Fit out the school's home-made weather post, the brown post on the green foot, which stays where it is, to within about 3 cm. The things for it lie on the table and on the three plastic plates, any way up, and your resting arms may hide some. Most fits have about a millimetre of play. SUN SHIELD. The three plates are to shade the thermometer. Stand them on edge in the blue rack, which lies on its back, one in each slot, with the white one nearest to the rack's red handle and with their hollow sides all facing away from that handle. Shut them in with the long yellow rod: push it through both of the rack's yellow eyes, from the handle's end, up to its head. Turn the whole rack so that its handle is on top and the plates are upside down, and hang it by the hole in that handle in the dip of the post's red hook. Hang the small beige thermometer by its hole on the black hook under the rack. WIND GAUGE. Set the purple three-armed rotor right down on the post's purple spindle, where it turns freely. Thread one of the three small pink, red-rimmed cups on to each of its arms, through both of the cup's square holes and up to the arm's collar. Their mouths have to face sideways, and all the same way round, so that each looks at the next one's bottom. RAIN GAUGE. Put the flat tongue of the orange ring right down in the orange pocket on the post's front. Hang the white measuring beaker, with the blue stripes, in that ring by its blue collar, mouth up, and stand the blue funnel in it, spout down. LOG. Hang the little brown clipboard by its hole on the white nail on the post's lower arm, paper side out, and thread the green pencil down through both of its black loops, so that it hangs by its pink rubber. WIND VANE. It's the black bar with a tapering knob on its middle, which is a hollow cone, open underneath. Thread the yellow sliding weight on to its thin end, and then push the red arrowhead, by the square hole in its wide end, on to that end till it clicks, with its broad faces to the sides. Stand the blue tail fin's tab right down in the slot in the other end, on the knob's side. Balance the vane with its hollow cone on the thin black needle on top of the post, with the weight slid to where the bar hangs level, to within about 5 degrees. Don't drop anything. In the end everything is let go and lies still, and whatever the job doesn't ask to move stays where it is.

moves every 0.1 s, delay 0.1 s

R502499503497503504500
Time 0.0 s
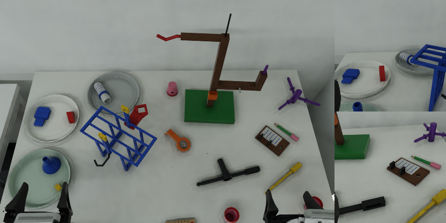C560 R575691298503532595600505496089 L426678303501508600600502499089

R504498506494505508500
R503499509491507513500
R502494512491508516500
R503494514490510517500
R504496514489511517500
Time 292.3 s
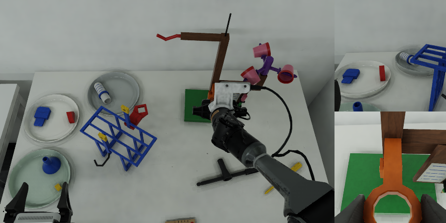C560 R537688364505567574600499494044 L426678303501508600600502499089

hold
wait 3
R497497497
R495494495501498500490
R494499496
R495505498
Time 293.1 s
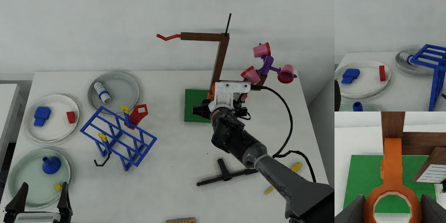C560 R536687364505567574600500494044 L426678303501508600600502499089

R496511499
R497513499499498500490
R499508500499498500490
R501502501500499500490
R502502501
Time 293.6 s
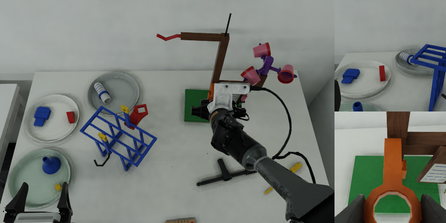C560 R535687363504566575600501494044 L426678303501508600600502499089

R502503501
R501503501
R501503501
R501503501
R501503501
R501503500
R500502500
R500502500
R500502500
R500502500
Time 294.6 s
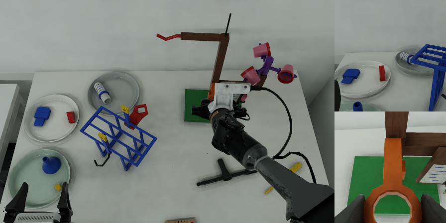C560 R535687364503566575600501494044 L426678303501508600600502499089

hold
R500503500
R500505500
R500506500
R500507500
R500507500
R500508500
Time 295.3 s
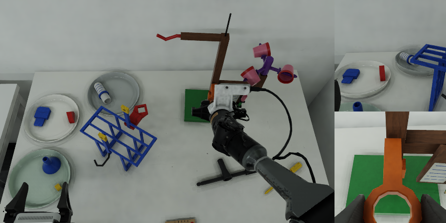C560 R535688363503565576600501495044 L426678303501508600600502499089

R500509500
R500510500
R500510500
R501510500
R500511500
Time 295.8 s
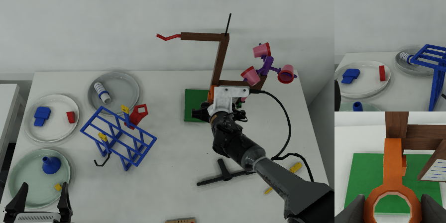C560 R536690364503565576600501495044 L426678303501508600600502499089

R500513500
R499514499
R498512499
R498513499
R499512499
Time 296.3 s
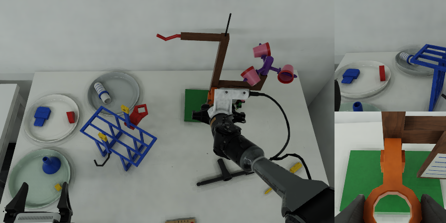C560 R536694364503565576600501494044 L426678303501508600600502499089

R498509499
R499510499
R499512499
R499512499
R500500500500500500490
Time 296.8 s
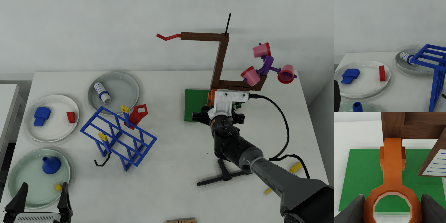C560 R536695364503564576600502494044 L426678303501508600600502499089

hold
hold
hold
R501501501499501499490
R502501503499502499490
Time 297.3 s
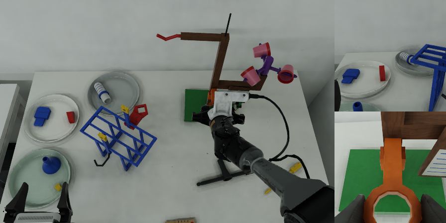C560 R536695364503564577600502494044 L426678303501508600600502499089

R502504502498502499490
R501507501497501498490
R501508501497501498490
R501509500497501499490
R500510500
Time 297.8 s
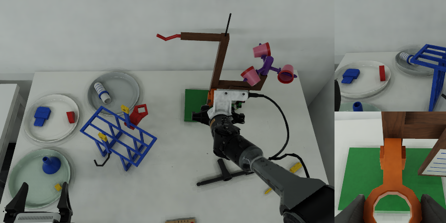C560 R536695364503566575600501494044 L426678303501508600600502499089

R501509500
R501508500
R501508500
R501508500
R501508499
R501507500
R501507500
R501507499
R500509498499500499490
R500511496
R500512496498500498490
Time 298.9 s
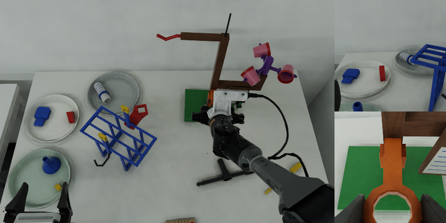C560 R536696364504566575600501494044 L426678303501508600600502499089

R499510497
R499508498498500499490
R499508498
R499509498
R499509498
R499509498
R499509498
R499509497
R499509497
R499509498
R500507499
R502504500499500501490
R502506499499500500490
R502508499
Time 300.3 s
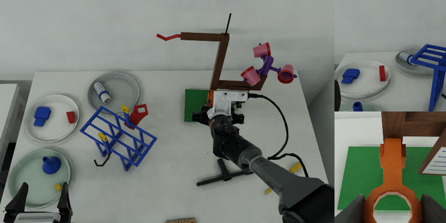C560 R536696364504566575600501494044 L426678303501508600600502499089

R502508499
R502508499
R502507499
R502507499
R502507499
